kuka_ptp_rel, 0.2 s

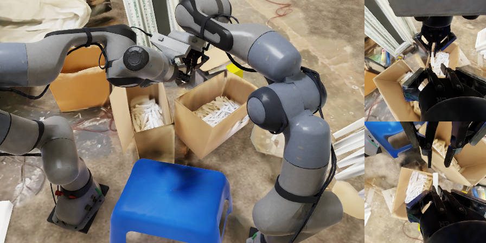R joints 26 23 19 -74 3 89 58, 455 62 377, -22 6 -97, 25 97 0, 14. L joints -53 -37 7 -149 45 143 119, 384 76 416, 68 -17 -71, -24 -97 0, 36. Camera -432 -172 1184, 61 18 -77, 28 -96 0

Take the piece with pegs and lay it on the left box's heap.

R: GRIP(0.2)
L: PTP_REL {A1 0.18, A2 0.41, A3 0.06, A4 0.08, A5 0.17, A6 0.40, A7 -0.10}
L: GRIP(35.6)
